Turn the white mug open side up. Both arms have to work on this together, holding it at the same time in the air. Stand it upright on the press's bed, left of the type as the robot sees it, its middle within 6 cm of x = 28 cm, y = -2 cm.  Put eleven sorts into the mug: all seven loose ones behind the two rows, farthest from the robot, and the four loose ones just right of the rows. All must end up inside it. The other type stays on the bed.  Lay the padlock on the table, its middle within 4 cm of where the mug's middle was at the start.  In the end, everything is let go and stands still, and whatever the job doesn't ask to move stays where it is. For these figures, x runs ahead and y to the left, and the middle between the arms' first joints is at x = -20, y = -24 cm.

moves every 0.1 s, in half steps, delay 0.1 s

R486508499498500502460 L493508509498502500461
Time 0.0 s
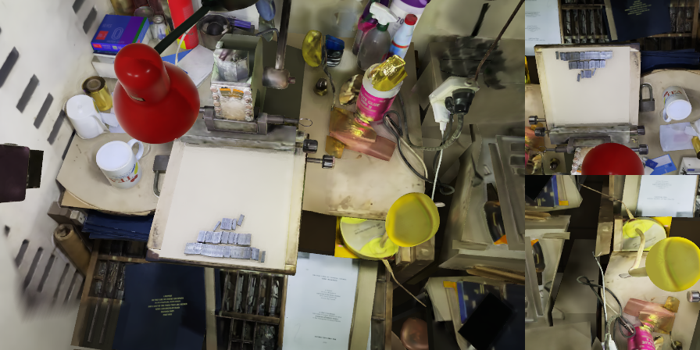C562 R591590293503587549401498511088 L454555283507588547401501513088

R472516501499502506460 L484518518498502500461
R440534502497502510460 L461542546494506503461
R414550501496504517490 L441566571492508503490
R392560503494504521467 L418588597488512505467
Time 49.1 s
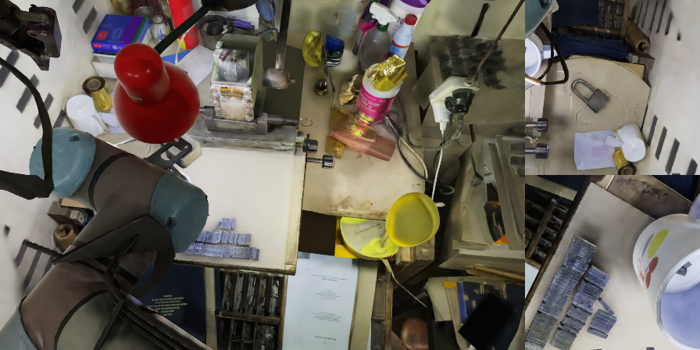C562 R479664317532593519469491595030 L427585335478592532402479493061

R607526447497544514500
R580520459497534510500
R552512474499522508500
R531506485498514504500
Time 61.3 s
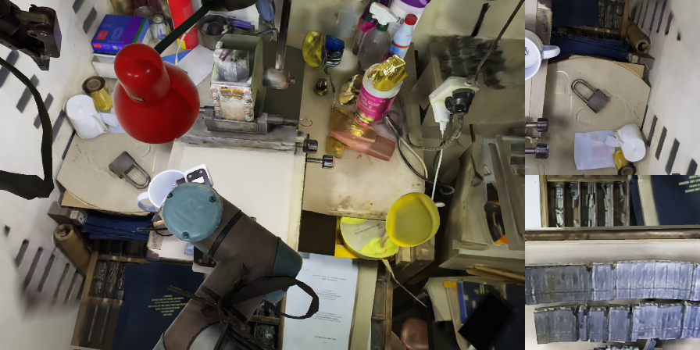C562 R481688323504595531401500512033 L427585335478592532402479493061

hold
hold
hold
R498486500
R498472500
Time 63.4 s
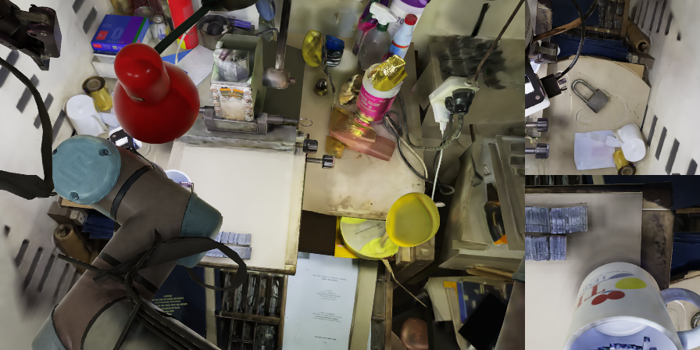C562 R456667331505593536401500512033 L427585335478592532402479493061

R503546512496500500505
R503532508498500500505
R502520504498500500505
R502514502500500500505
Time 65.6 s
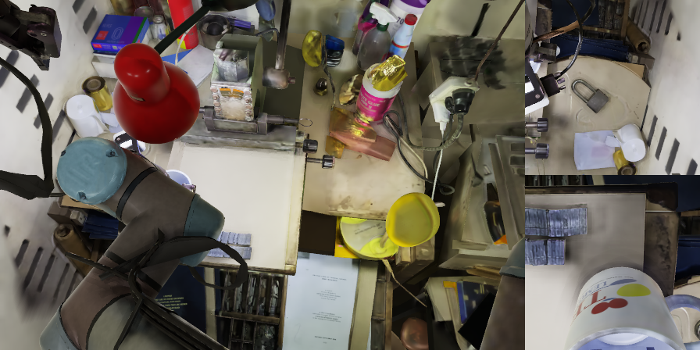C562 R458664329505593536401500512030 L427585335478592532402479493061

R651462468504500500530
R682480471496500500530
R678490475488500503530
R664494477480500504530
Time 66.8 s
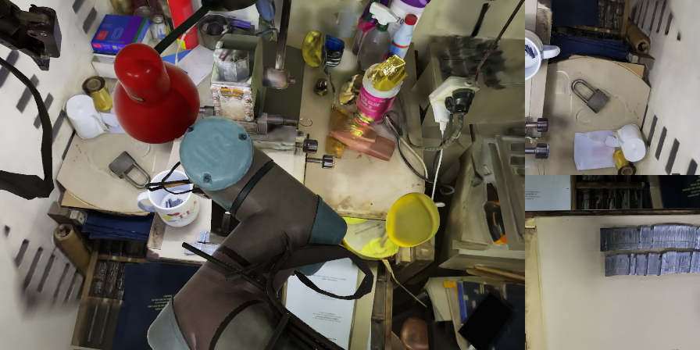C562 R492660324504596527401500512060 L427585335478592532402479493061

hold
hold
hold
hold
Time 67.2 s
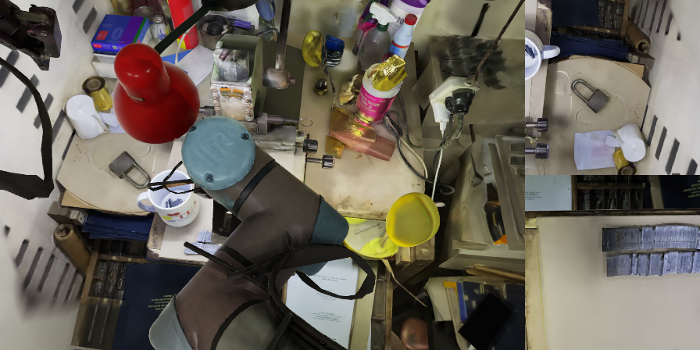C562 R492660324504596527401500512060 L427585335478592532402479493061

hold
hold
hold
hold
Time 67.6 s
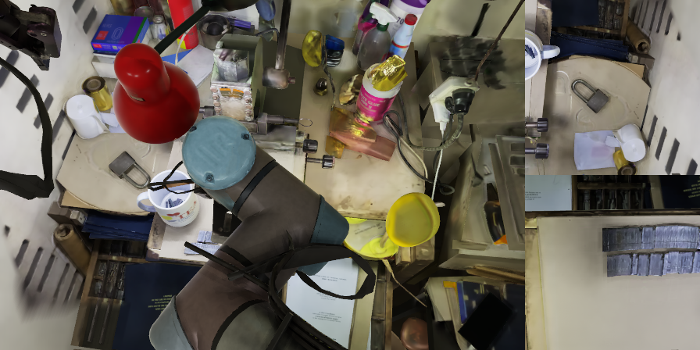C562 R492660324504596527401500512060 L427585335478592532402479493061

hold
hold
hold
hold
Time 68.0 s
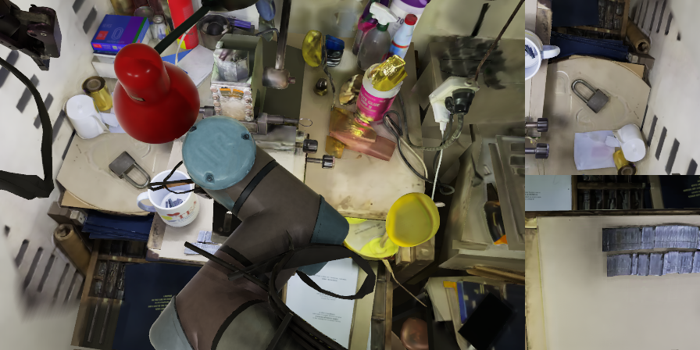C562 R492660324504596527401500512060 L427585335478592532402479493061

done
